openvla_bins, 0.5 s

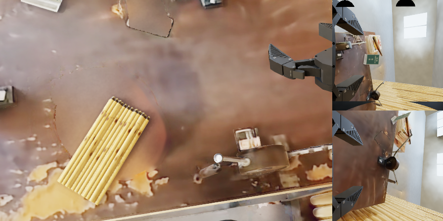R 251 -150 772, -34 -51 79, 91 -39 13, 108. L -403 11 585, 9 -84 53, 100 9 -3, 108. Camera 857, -1 -30 -95

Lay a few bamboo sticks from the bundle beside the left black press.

128 128 128 128 128 128 255 155 129 155 91 120 141 118
